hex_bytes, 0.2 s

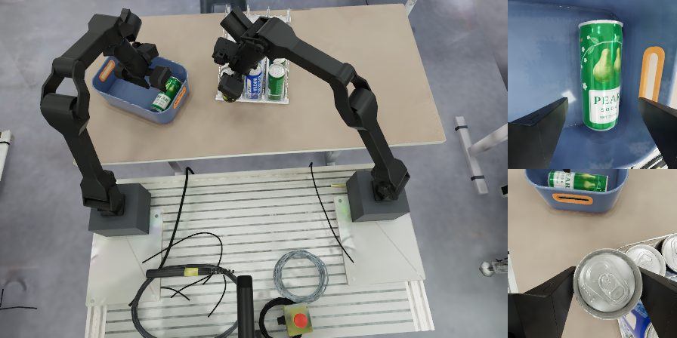R -75 766 573, -51 85 14, 27 0 96, 48. L -309 841 587, 27 96 -6, 88 -28 -39, 68. Camera 929, 0 94 35, 100 0 0

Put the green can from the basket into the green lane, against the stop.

81686F8147F58417F8F508057EE85B8008008003BD
